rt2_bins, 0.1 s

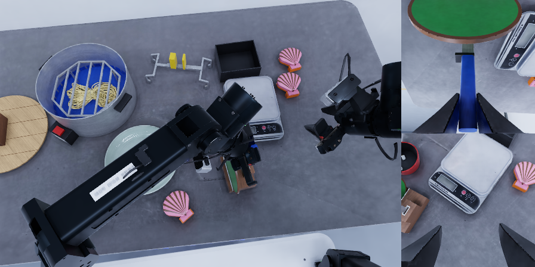R 308 -288 210, 45 34 -82, 60 -80 0, 56. L 267 -146 167, 7 -51 -86, 99 14 0, 15. Camera 60 -22 763, 40 -2 -92, -10 -100 -2

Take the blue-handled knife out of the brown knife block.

0 123 135 125 129 126 128 91 128 128 137 105 122 127 255
